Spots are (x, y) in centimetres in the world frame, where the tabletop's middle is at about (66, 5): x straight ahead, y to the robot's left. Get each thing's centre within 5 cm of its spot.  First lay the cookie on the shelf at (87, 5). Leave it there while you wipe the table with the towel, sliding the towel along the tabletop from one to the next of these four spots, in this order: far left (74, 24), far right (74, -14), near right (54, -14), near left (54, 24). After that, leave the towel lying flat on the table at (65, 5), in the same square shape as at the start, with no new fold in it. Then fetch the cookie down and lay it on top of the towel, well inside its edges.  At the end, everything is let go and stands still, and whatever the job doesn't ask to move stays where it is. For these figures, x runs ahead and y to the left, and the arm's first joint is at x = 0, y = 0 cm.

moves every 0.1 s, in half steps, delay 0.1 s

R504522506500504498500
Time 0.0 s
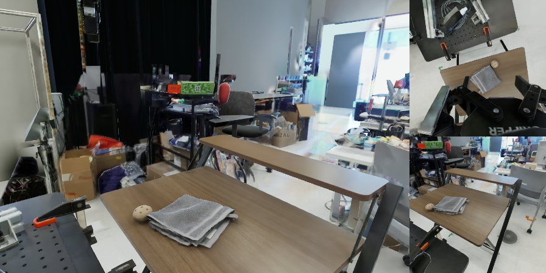C514 R446489371497600495463503593088e369403285

R505544512500506498500
R511580523502512496500
R515606531502518494500
R516628537502522494500
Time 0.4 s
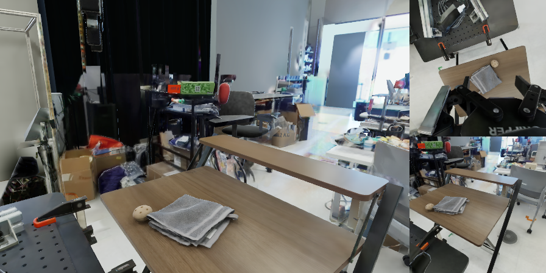C514 R447493372498600496464503593088e370403286

R518638539500524494500
R522642541500524492500
R526644539500526492500
R528644539500526490500
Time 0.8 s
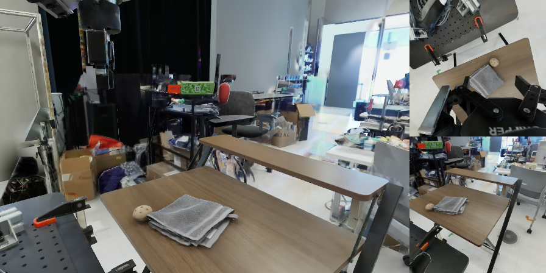C514 R448515379500600498476502597088e379402295

R530644540500526492500
R528644541500524492500
R528644543502524492500
R528646545502524492500
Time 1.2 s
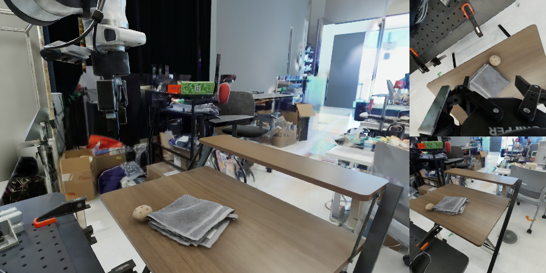C514 R451537384504600498488503599088e392404306

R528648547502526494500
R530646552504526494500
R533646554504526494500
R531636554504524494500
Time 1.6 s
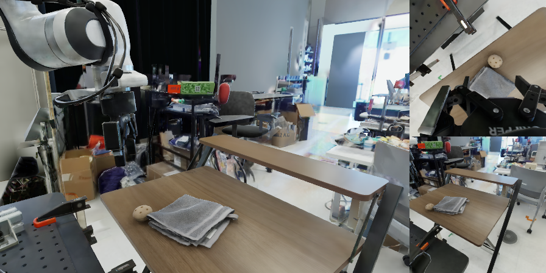C514 R453558388508600498499502600088e408411318

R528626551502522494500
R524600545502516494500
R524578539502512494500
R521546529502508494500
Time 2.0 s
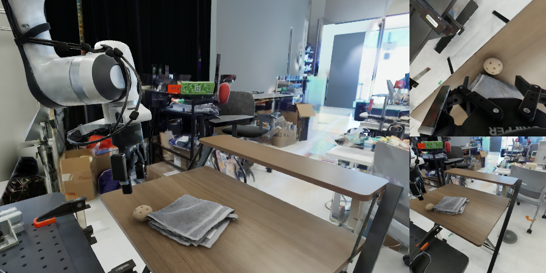C514 R455576393509600498509501600088e419421330

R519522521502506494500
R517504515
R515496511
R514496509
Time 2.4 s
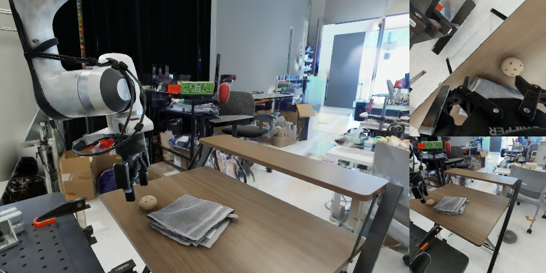C514 R456580395509600498512501599088e421425334

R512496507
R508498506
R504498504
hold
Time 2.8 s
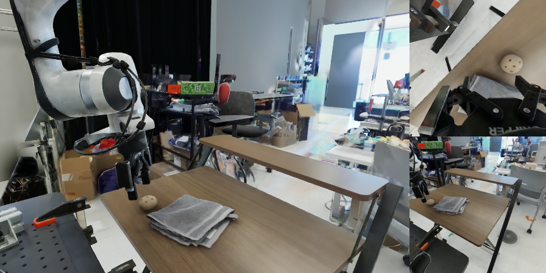C514 R458580396511599499512500599088e420425334

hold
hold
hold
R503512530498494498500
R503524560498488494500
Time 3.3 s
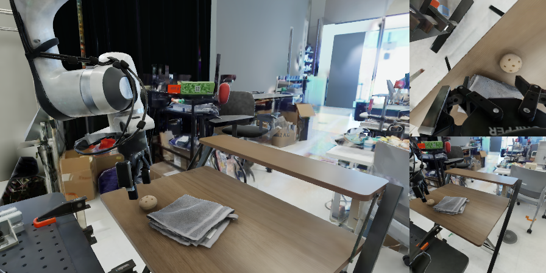C514 R458580397511599499512500599088e420425335

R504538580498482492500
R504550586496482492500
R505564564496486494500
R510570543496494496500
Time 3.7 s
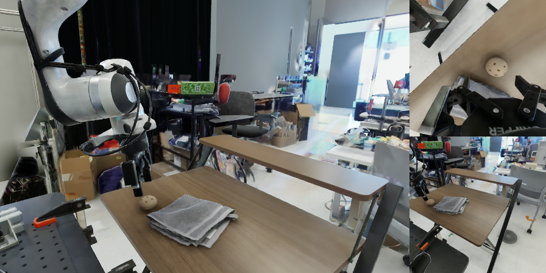C514 R457583407515599501504499600088e420430341

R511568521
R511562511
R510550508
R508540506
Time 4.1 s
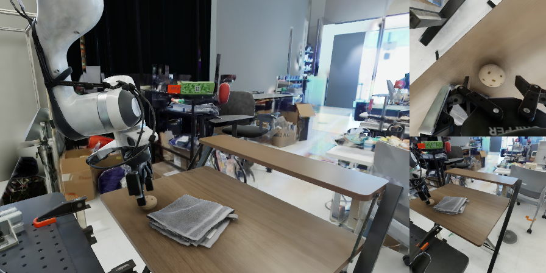C514 R458593410516599499502500600088e421438348

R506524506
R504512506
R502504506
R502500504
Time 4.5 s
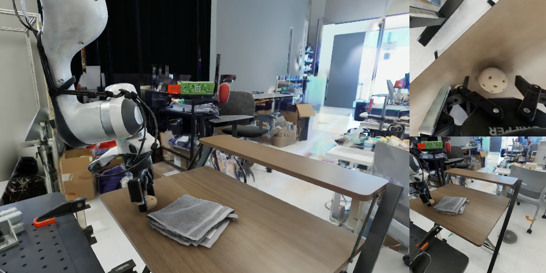C514 R459597411517599499502500600088e422441350

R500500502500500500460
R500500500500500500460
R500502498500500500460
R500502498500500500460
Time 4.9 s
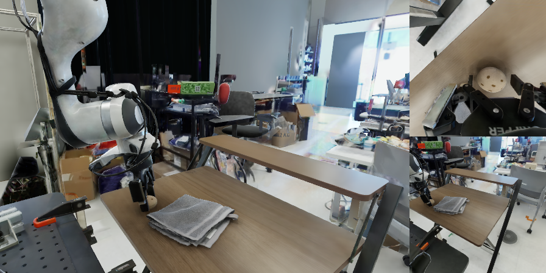C514 R459597411517599500502500600070e422441350

R498502498500500500460
R498500500500500500460
R498500500500500500460
R500500500500500500460
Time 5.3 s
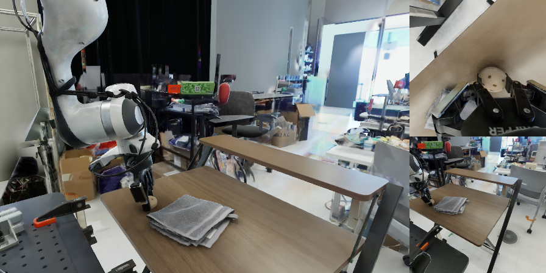C514 R459597411517599499502500600045e422441350

R500500500500500500460
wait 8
R502468500
R504436500
R522400505
R534370504
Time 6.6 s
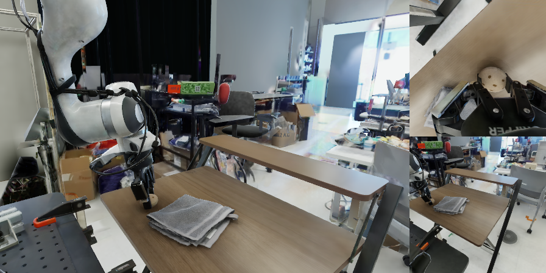C514 R460594413518598501502499600045e422440349

R548374498498492502490
R558388497498484500490
R578412498498474498490
R596430505496466496490
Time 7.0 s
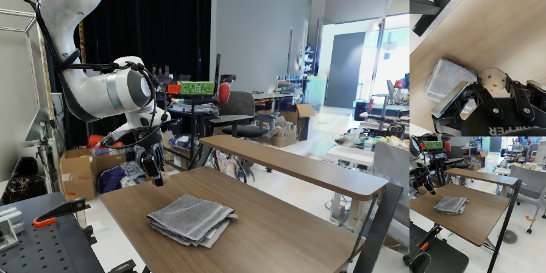C514 R469578416521598503498497600045e422432342

R613442516496464494490
R627446524498464494490
R635450533498464494490
R636456537498464494490
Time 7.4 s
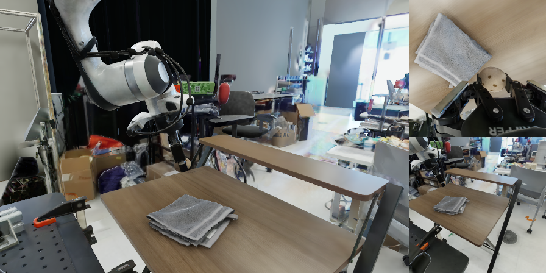C514 R487568419526596508481497598045e426432338

R638460541498464496490
R638464545500464496490
R640464547500464496490
R642464547502464496490
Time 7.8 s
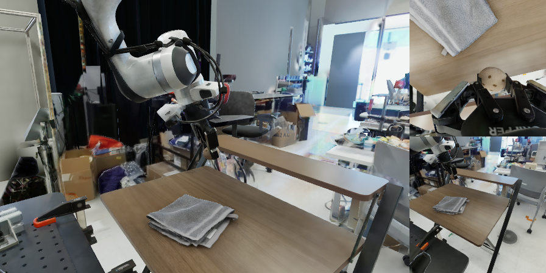C514 R508560424531594514464498593045e433436335

R642462549502464496490
R644462549502464498490
R632468547502462496490
R622476544504462496490
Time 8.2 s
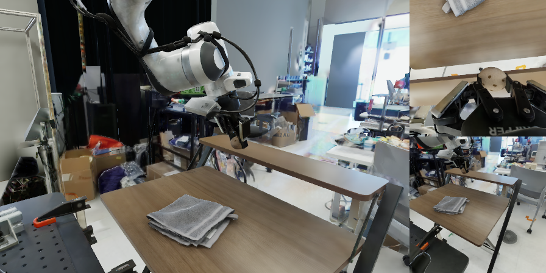C514 R529554429533592520448501585045e441445334

R600500537504472498490
R585520532504482502490
R561540525502490506490
R543552522502492506490
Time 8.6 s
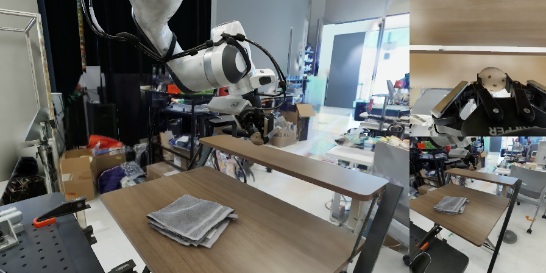C514 R544553433534591524438503578045e447457334

R527550515502494506490
R517546513502496506490
R509534510502496506490
R508524510502496506490
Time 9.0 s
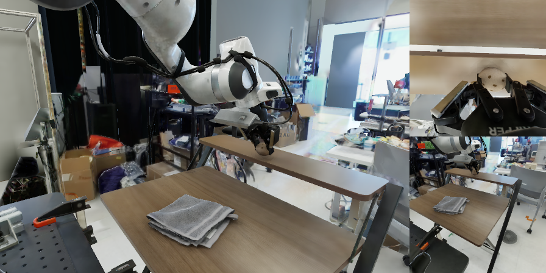C514 R548562434534591525437502578045e449467336

R506510508502496506523
R506500506502496504523
R502496504502498506523
R500496502502498506515
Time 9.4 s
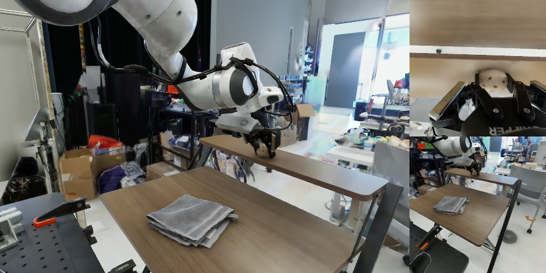C514 R549565435534591525437502577058e450471337

R500494504502498506506
R500494504502496506500
R500494502
hold
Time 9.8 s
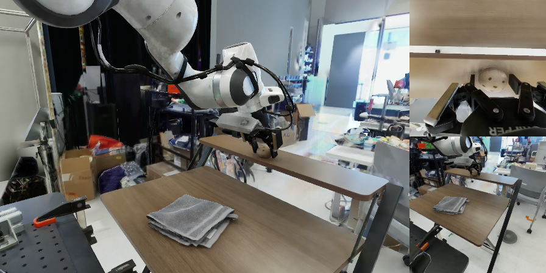C514 R549564435532591526436501577068e450472337

hold
hold
R500502496
R500502496
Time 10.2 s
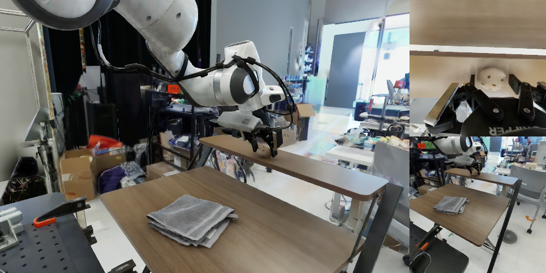C514 R549564435531591526435500576068e450472337

hold
hold
hold
hold
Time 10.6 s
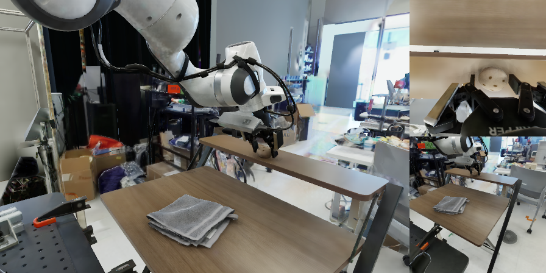C514 R549564435531591526435500576068e450472337

hold
R490480494500500500508
R485458487500500500508
R473438477498500500514
R460424466498500500508
R444434453498506500509
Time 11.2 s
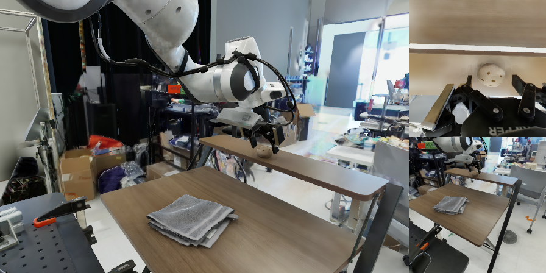C514 R548561435531591527435499576079e450470336

R433452445498510502500
R413484430496518506500
R402510417494524508500
R389528402492530508500
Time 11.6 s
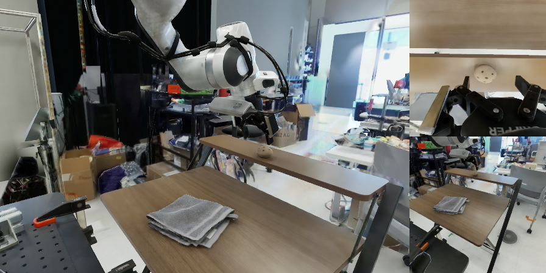C514 R540554431529592526437498578088e448455332

R379534394492532508500
R373534388492534508500
R371530388492534506500
R371528386492534506500
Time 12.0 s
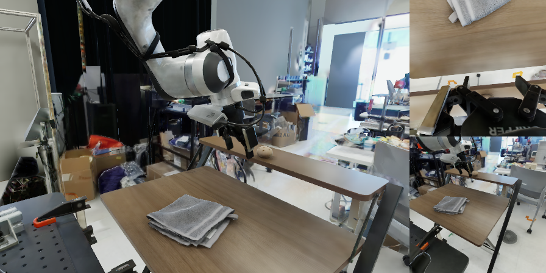C514 R525562421525595519448497586088e443444331

R371526388492534506500
R371524390492534506500
R375524392494534506500
R387518400494532504500
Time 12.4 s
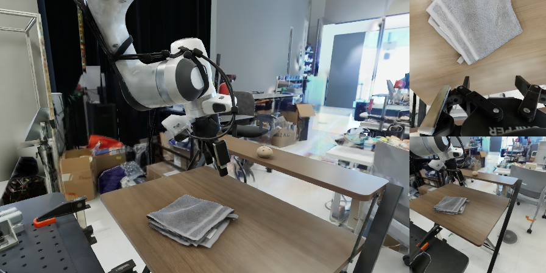C514 R507570408522597511462498592088e436436331

R396514409496530504500
R420506426498524500500
R437500441500520500500
R462492458500514498500
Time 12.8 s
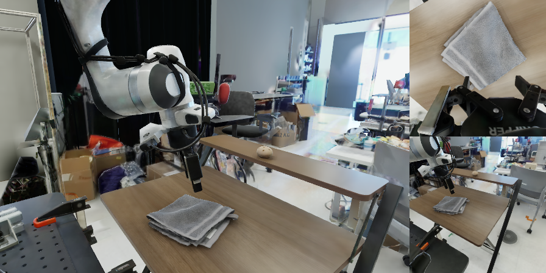C514 R492575397518598505473500596088e431430331

R479486471500510496500
R493482482502506494500
R497482486502506494500
R497484488502504494500
